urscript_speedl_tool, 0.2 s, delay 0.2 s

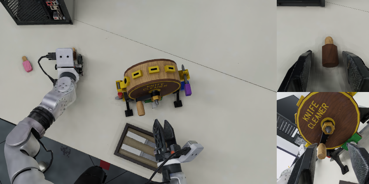R 62 812 170, -19 0 98, 59 80 11, 39. L -216 933 419, -3 50 87, 100 1 3, 42. Camera 942, 0 95 30, 100 0 0

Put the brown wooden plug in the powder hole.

speedl(in_tool([0.000, 0.000, 0.000, 0.00, 0.00, 0.00]), a=5) # right
rq_move(130) # right
speedl(in_tool([0.000, 0.000, 0.000, -0.01, -0.03, -0.01]), a=5) # left
rq_move(255) # left
